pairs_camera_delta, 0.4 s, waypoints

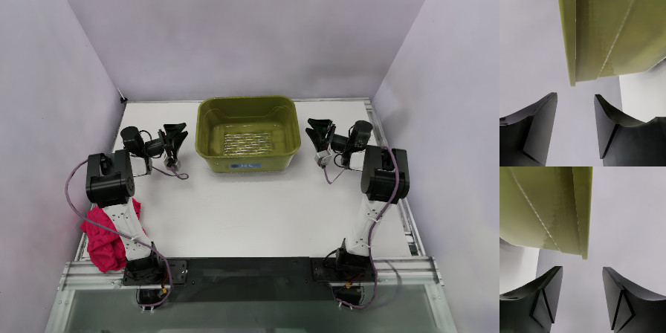R 223 -145 1014, -93 -29 23, -4 -53 -84, 45. L -245 -132 1015, 92 -33 22, -1 54 84, 43. Camera 949, -1 -51 -86

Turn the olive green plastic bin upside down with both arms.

R: position x=-16 y=-20 z=+9 rotation rx=+0.0 ry=-1.1 rz=-2.7 grip=-4 | L: position x=+24 y=-11 z=+4 rotation rx=+0.1 ry=+1.9 rz=+3.1 grip=-1
